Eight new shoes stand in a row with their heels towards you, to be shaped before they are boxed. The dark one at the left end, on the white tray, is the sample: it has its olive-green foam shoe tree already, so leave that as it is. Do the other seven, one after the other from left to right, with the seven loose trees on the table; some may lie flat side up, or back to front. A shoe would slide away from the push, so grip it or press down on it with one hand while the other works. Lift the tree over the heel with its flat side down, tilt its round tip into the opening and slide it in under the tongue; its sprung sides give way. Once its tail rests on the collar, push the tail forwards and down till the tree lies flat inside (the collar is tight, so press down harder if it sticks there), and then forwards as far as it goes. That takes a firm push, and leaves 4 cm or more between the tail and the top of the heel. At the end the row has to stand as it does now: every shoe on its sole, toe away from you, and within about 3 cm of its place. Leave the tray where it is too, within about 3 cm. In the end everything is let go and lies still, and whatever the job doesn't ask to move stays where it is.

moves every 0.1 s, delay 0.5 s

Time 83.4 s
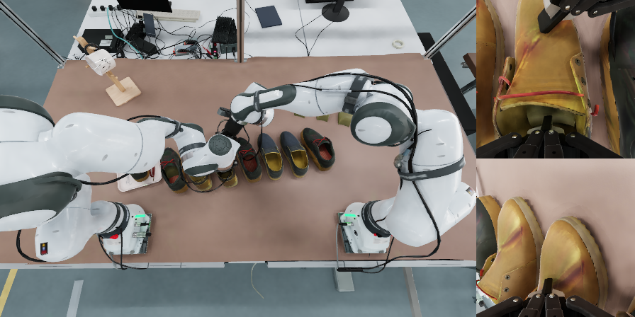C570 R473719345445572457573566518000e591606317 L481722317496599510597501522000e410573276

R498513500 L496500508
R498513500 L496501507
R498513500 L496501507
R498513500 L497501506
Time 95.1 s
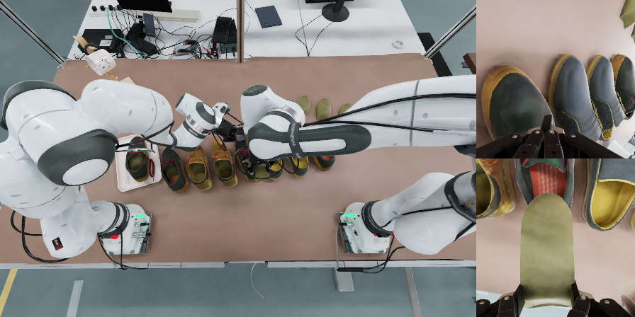C570 R520686300511591461596500528054e607569276 L506712350569572489572434519000e415581293

R497502501 L499498499
R497501501 L499498499
R497501501 L499498499
R497499501 L499498499
R497499501 L499498499
R498498501 L499499499
L498499498
L498500498
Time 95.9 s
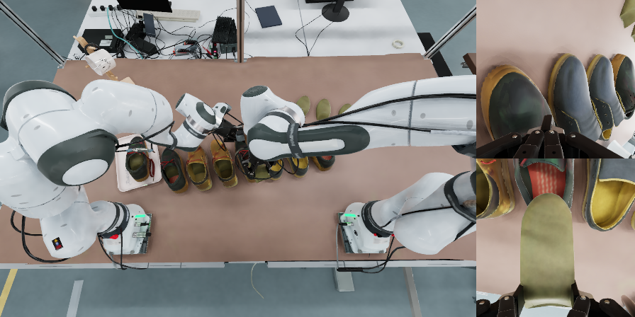C570 R520686300512591461596500528054e607569277 L507712350569572488572434519000e415581293

L498500498
L498500498
hold
hold
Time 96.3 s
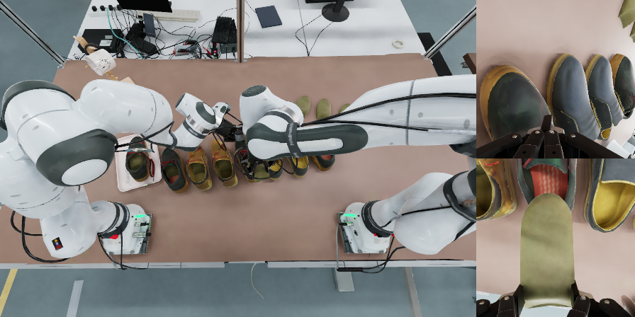C570 R519686300511591461596500528054e606569277 L507712350569572489572433519000e414581293

hold
hold
hold
hold
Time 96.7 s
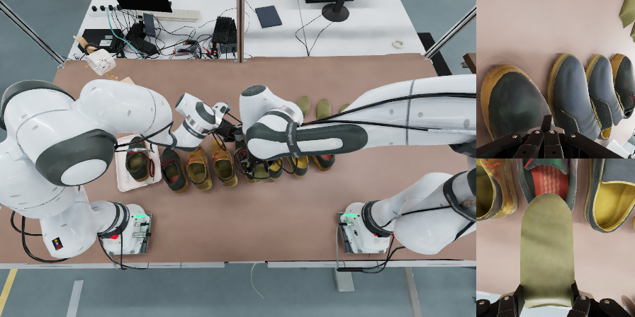C570 R519686300511591461596500528054e606569277 L507712350569572488572434519000e414581293

R499500501 L500502501
R498500502 L499504501
R497506503500501499490 L498507501
R497513504 L498510502
R497523504 L499510503
R497530505 L500511503
R496534508 L500512504
R496535510 L501513504
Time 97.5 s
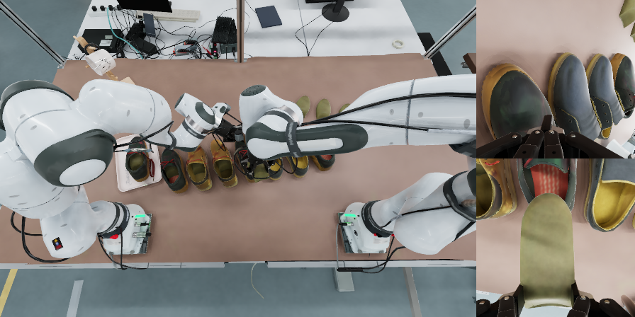C570 R519686300511591461596500528054e606569277 L506712350569572488572434519000e414581293

R496534516504500501490 L500514504
R495532521507500502490 L500514504
R495529526510499503490 L500515503
R497527529511498503490 L499516503
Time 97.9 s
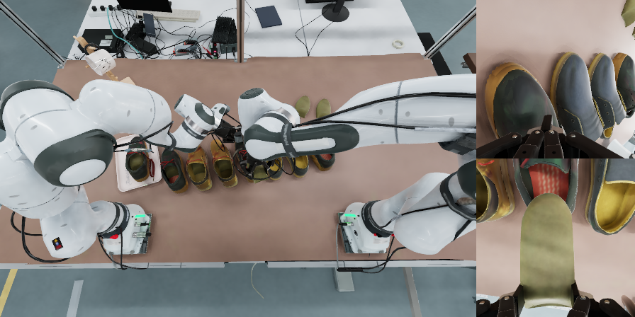C570 R519690300512591460596499527054e604570279 L505712349569572488572434519000e414581293

R498524530512498502490 L499515503
R497522531512498502490 L500514503
R496520532512499502490 L501512504
R496519533512499502490 L501511504
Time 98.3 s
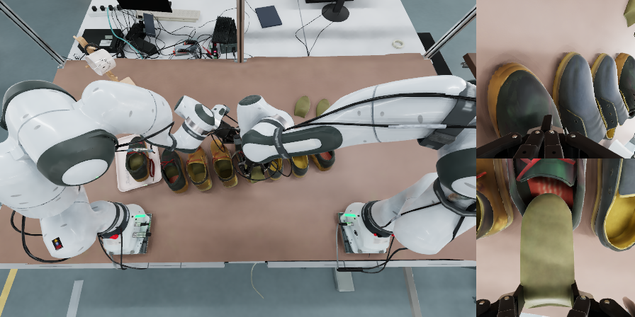C570 R516700303510591460597500525054e600574283 L505714349569572488572434519000e415581293

R496516529511499501490 L501511503
R497514525510499501490 L501511503
R498509517508499500490 L501511503
R498506511506499500490 L501510503
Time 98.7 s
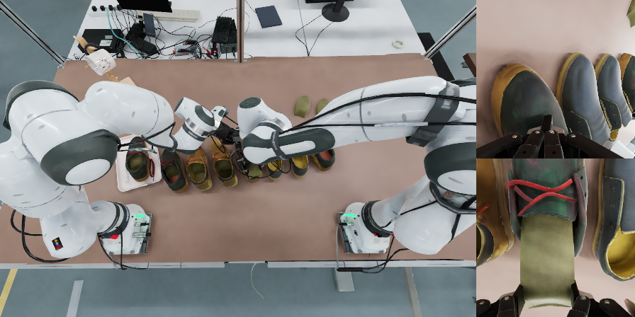C570 R515707310508594468597501526054e598576285 L504716349569572489572434519000e415582293

R499503508505498500526 L501510503
R499502507505498500526 L501510503
R500503507505498500526 L501510502
R500503506505498499521 L501510502
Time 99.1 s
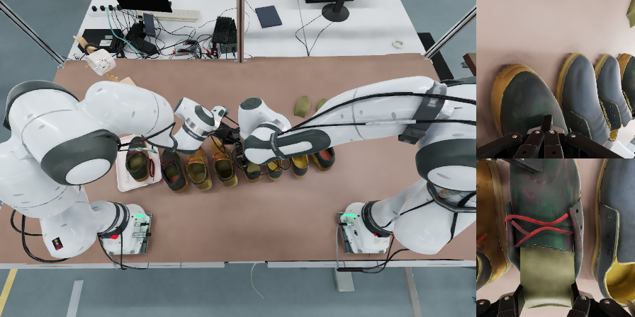C570 R514710317506596474597501525054e596577287 L504716349569572489572433519000e415582293

R502503505504499499509 L501510502
R501502503 L501510502
R501502501 L501510502
L501510502
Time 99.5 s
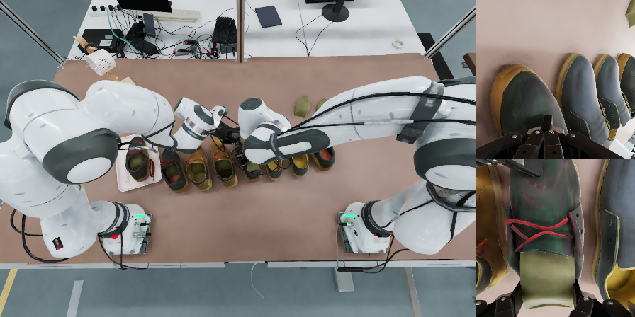C570 R513711318505597476597501525065e596577287 L504716349570571488571433519000e415582294

L501510502
L501510502
L501510502
L501510502
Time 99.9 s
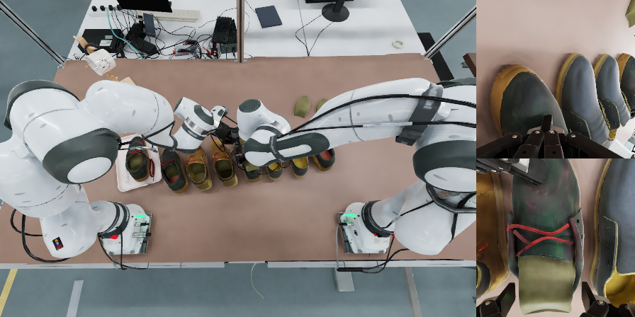C570 R513712320506598479596499527080e595577287 L504716349570571488571433519000e415582294

R502494496501500501500 L501510502
R503488493503500501500 L501510502
R504483488506500502500 L501510502
R507478483507500502500 L501510502
R509476481508500503500 L501510502
R512476482507500503500 L501510502
R513479484507500502500 L501510502
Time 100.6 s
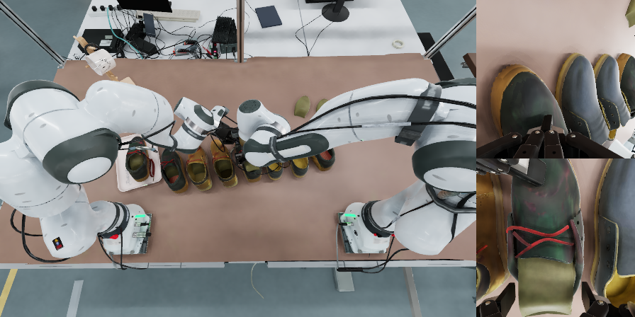C570 R513712320506598480596499526080e595577286 L504716349570571488571433519000e415582294

R513483487506500502500 L501510502
R511486488505500502500 L501510502
R510488489505500502500 L501510502
R509488489505500502500 L501510502
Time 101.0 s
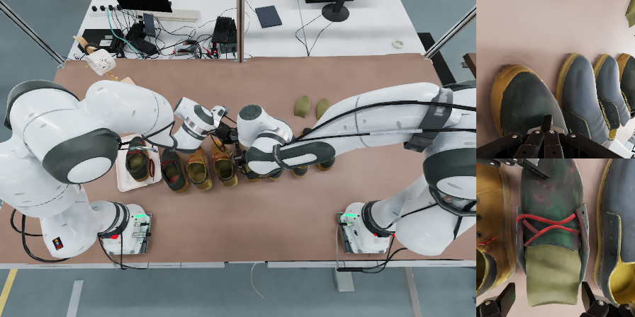C570 R512710317505599485596499526080e597575284 L504716349570571488571433519000e415582294

R508488490504500502500 L501510502
R508489492503500501460 L501510502
R508490495502500501460 L501510502
R507491497501500500460 L501510502
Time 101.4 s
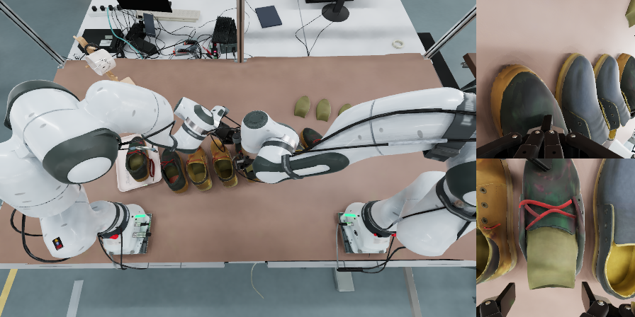C570 R513707314503600492597499526080e601572279 L504716349570571488571433519000e415582294

R506492497501500500460 L501510502
R506492497501500500460 L501510502
R506492497501500500461 L501510502
R505493498500500500475 L501510502
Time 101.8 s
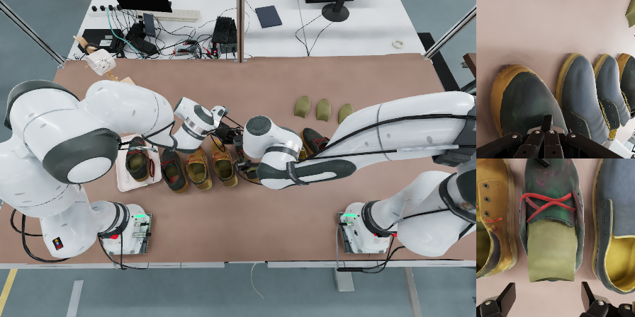C570 R514706311502600495597500526072e602570277 L504716349570571488571433519000e415582294

R504496499500500500489 L501510502
R502498500 L501510502
L501510502
R500502501 L501510502
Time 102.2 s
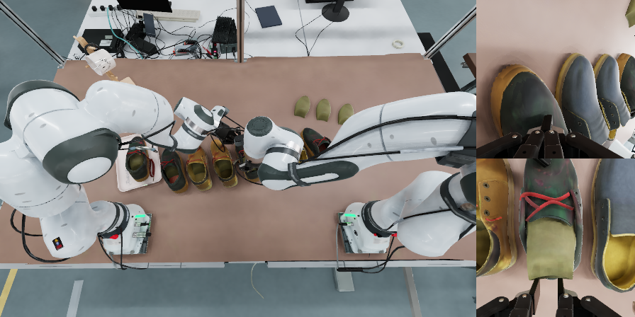C570 R514705311501600496597500526018e603570276 L504716349570571488571433519000e415582294

R500502501 L501510502
R499502501 L501510502
R498502500 L501510502
R498502500 L501510502
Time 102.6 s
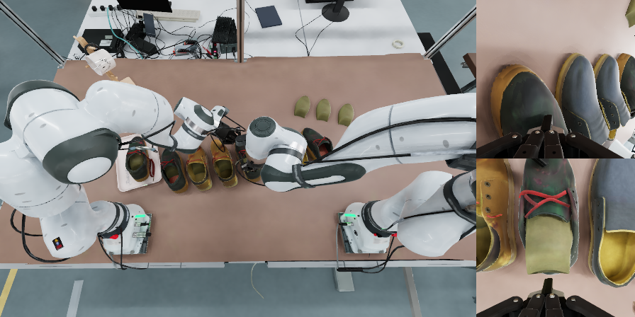C570 R515703310501600497596500526000e605569274 L504716349570571488571433519000e415582294

R497502500 L501510502
R497502500 L501510502
R498502500 L501510502
R498502500 L501510502
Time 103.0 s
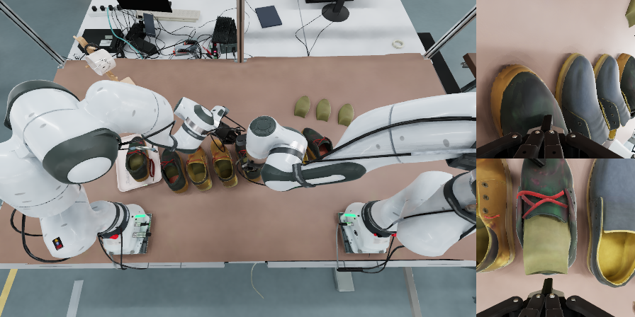C570 R516703310501600497597500526000e605569274 L504716349570571488571433519000e415582294

R498502500 L501510502
R498502500 L501510502
R498501500 L501510502
R497501500 L501510502
R497500501 L501510502
R497500501 L501510502
R497500501 L501510502
L501510502
L501510502
L501510502
L501510502
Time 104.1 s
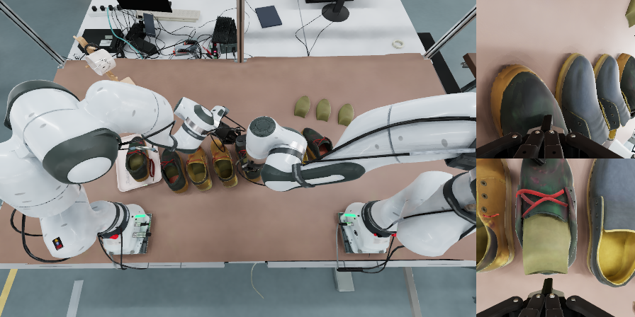C570 R516704310502600497597499526000e605569275 L504716349570571488571433519000e415582294

L501510502
R500504501 L501510502
R499508503501500500500 L501510502
R498514507 L501510502
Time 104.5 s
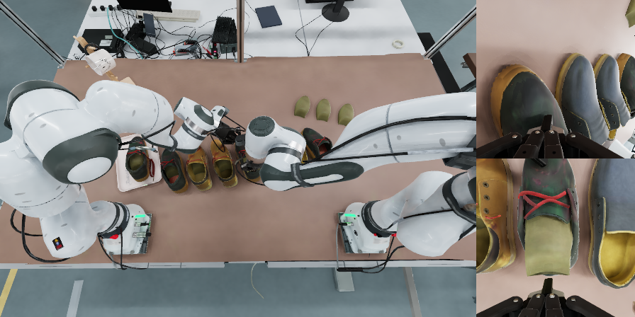C570 R515704311501600496597500526000e605569275 L504716349570571488571433519000e415582294

R497518511502500501500 L501510502
R495521515503500501500 L501510502
R496521517504500501500 L501510502
R495518520504500501500 L501510502
R494515522504500501500 L501510502
R493511525504501501500 L501510502
R493510529505500502500 L501510502
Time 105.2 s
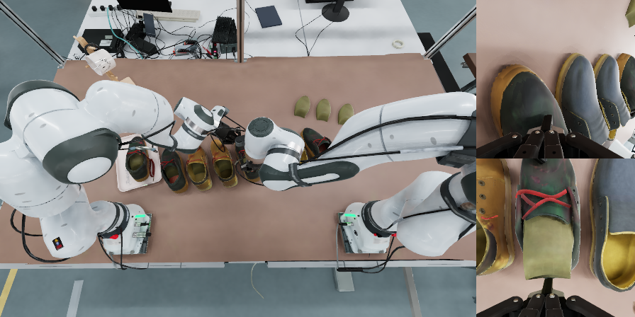C570 R515707311501600496597500526000e603570276 L504716349570571488571433519000e415582294

R495514525505501502500 L501510502
R496516517504500501500 L501510501
R498518508504500501500 L501510501
R500520504504500501500 L501510501
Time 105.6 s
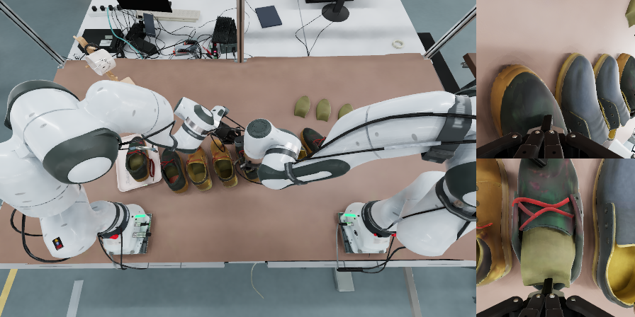C570 R514711314501600497596500526000e600572279 L504716349570570488571433519000e415582294

R500518503505501501500 L501510501
R501517503505501501500 L501510501
R500510507505501501500 L501510501
R499504512504501501500 L501510501
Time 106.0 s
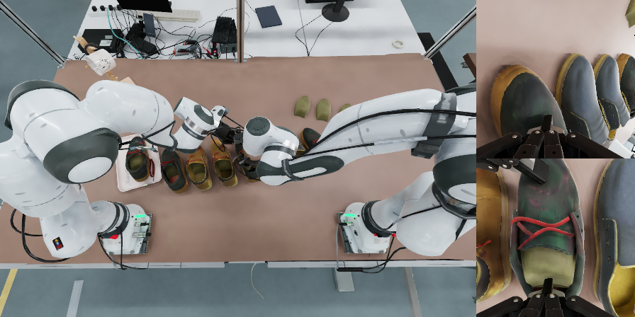C570 R513713318500600499596500526000e598574281 L504716349570570488571433519000e415582294

R498500517504501501500 L501510501
R497499520504501502500 L501510501
R497498521504501501500 L501510501
R497499520504500501500 L501510500
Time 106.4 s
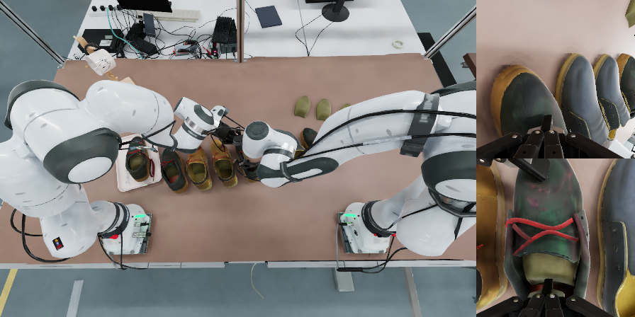C570 R513718319500600500596500527000e596576283 L504716349570570488571433519000e415582294

R497499519504500501500 L501510500
R497499518504500501500 L501510500
R498499516503499501500 L501510500
R498499516503499501500 L501510500
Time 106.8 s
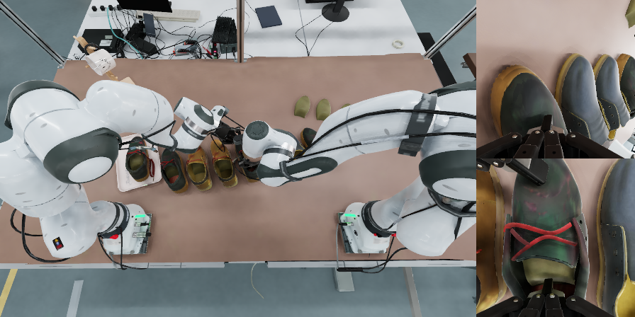C570 R513719320500600501596500526000e595576283 L504716349570570488571433519000e415582294

R498499516503499500500 L501509500
R498499515 L501509500
R498500515 L501509499
R498500514503499501500 L501509499
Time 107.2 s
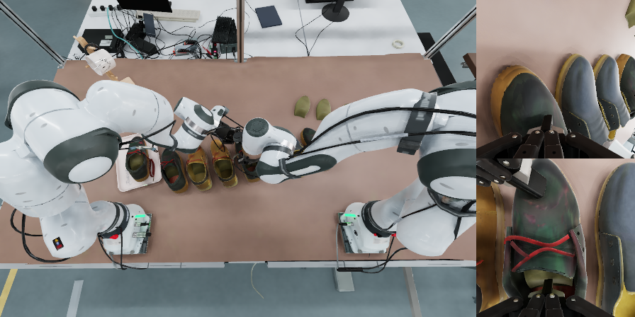C570 R512718323499600502597500525000e595576284 L504716350570570488571433519000e415582294

R499500514503499501500 L501509499
R499500514503499501500 L501509499
R499500514503499501500 L501509499
R499500513 L501509499
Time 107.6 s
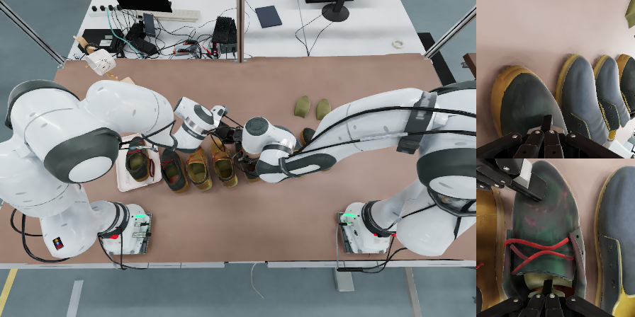C570 R512718324500600502597500525000e595576284 L504716350570570488571432519000e415582294

R499501510 L501509499
R499502505 L502509499
R498502502 L502509499
R499502501 L502509499
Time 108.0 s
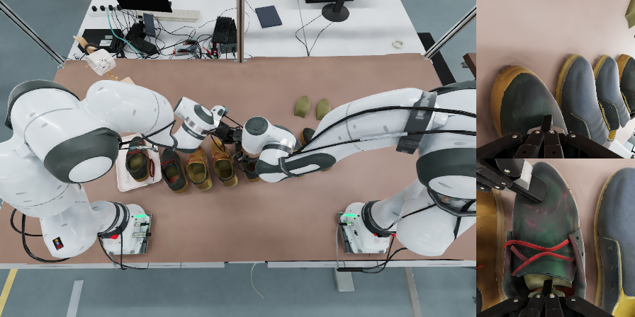C570 R512717325500600503597500526000e595577284 L504716350570570488571432519000e415582294

R499502501 L502509499
R499502501 L501509499
R499502501 L502509499
R499502500 L501509499
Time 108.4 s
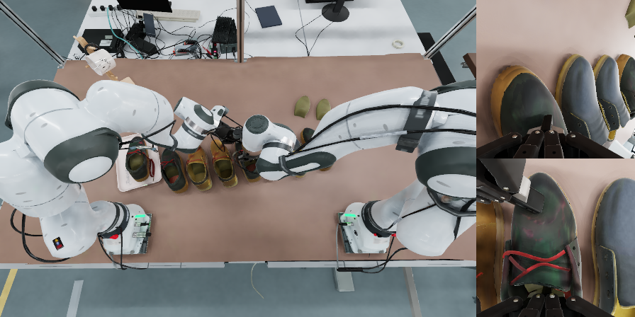C570 R512717327499600505597500526000e595577284 L504716350570570488571432519000e415582294

R499502500 L501509499
R499502500 L501509499
R499502500 L501509499
R499502500 L501509499
R499502500 L502509499
R500501498 L501509499
R500501495 L501509499
R500494489 L502509499
R501487484499501500500 L501509499
R502468482498501499500 L501509499
R503450480496501499500 L501509499
R511434487495501498500 L501509499
R522426494494501498500 L501509499
R538437509495503499500 L501507499
R549453520496505500500 L501504499
R558478529498509500540 L501495500
R565498532498512500540 L501485500
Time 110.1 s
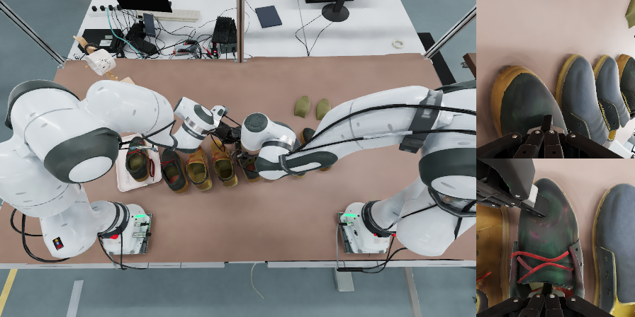C570 R510712328499600505596499526000e597575283 L504716350570570488571432519000e415582294

R565509531499514499540 L513470503
R562512531500514500540 L526454506500501501500
R559512533501514501540 L544448509500502501500
R559512536502514501540 L556448510500503501500
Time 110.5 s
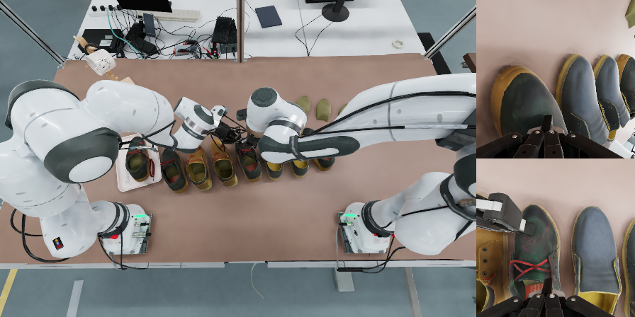C570 R518696338500600505597499524000e605570280 L504716350570570488571432519000e415582294

R559514540503515500540 L551460507500503501500
R558516542503515500528 L543473505
R555518543502515500516 L526487503
R553519543502516500500 L514495502499501503500
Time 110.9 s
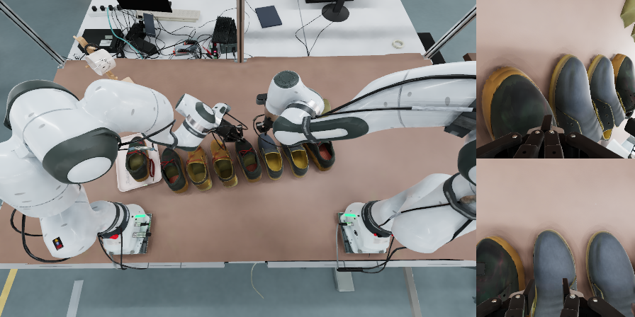C570 R534698353501600506599498511036e610569282 L506713351570571488572433519000e415582294

R551519544502516500500 L506497501499501503500
R548518547502516500500 L504494500
R544518547502515500500 L503492500
R540520545502515500500 L503490499
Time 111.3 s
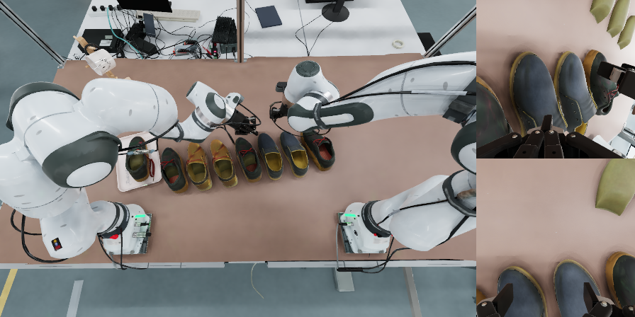C570 R556702373502599511600499494086e613570287 L522700353571569486571431516000e416582293

R532530539502513500500 L503491499
R525540533501512501500 L501493499
R514541521500509501500 L499495498
R505538512499506501500 L498497498
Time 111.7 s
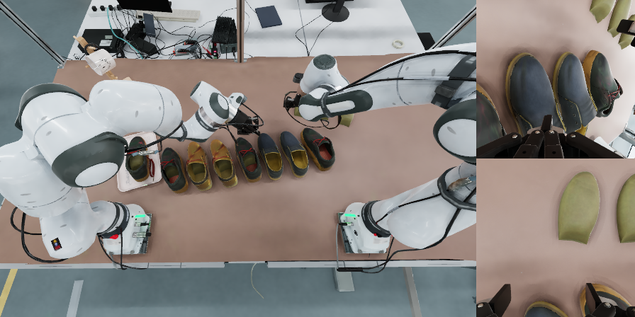C570 R575708390504599514598499479088e613573295 L524702354570570486572432516000e418584293

R496523503498504502500 L498498498
R490509497498504502500 L498498498
R488498494498504503500 L497499498
R488493492499504503500 L497499498
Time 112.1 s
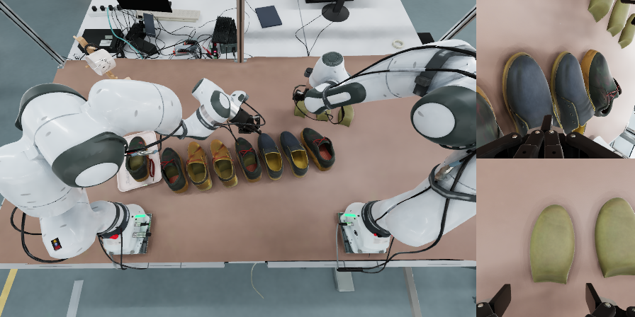C570 R588715402507598517595499469088e613579303 L525700354569571485572433516000e418584293

R489492490498504503500 L497500498
R490494488498504503500 L497500498
R490494488498503503500 L498500498
R493494489498502502500
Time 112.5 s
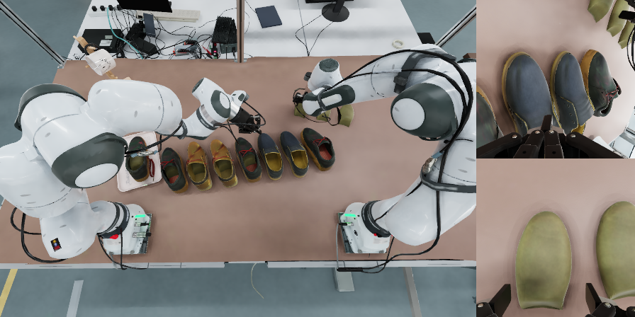C570 R592726408509598517594498467088e611586311 L525699354569571485573433516000e418584293

R497494490
R500494491
R502496493
R502499494
